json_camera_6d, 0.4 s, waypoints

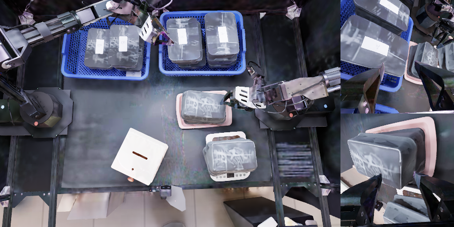R 211 -35 860, -54 12 83, 84 19 51, 54. L -7 -258 804, 80 20 56, 27 72 -64, 54. Camera 952, 1 -20 -98
{"right": {"position": [0.211, -0.035, 0.860], "rotation": [0.098, -0.974, 0.204, 0.837, 0.191, 0.512], "gripper": 0.054}, "left": {"position": [-0.007, -0.258, 0.804], "rotation": [0.535, -0.662, -0.524, 0.268, 0.722, -0.638], "gripper": 0.054}}

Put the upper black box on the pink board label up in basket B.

{"right": {"position": [0.209, -0.034, 0.857], "rotation": [0.093, -0.974, 0.208, 0.833, 0.190, 0.520], "gripper": 0.054}, "left": {"position": [0.014, -0.185, 0.816], "rotation": [0.658, 0.131, -0.742, -0.247, 0.968, -0.047], "gripper": 0.053}}
